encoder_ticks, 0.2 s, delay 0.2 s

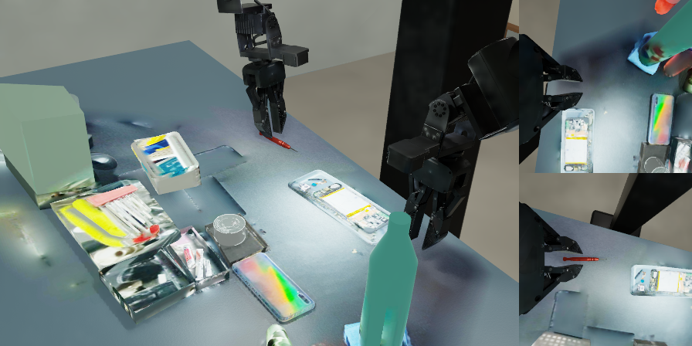R joints -45 -52 120 -115 -10 42 7, 93 -182 30, -5 20 -98, 97 23 0, 27. L joints 37 57 -26 -113 78 19 41, 84 300 44, 13 2 -99, 14 -99 0, 27. Camera 769 901 733, -43 -72 -54, -86 51 1
1533,1452,3411,742,1932,2525,2127,27,2473,2695,1750,759,2935,2267,2519,27

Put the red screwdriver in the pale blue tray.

1546,1468,3406,773,1928,2510,2122,27,2473,2695,1750,759,2935,2267,2519,27
